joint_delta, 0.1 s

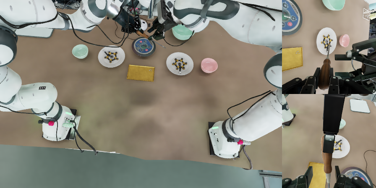R joints 38 6 3 -115 52 138 -93, 447 -7 345, -3 69 -73, 99 13 9, 49. L joints 17 1 -56 -121 -54 139 -3, 449 49 358, 2 -71 -71, 1 -71 71, 22. Camera -230 -12 1044, 40 3 -92, 9 -100 1

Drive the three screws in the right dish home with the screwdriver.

R505528505515509523485499 L500500500500500500500478
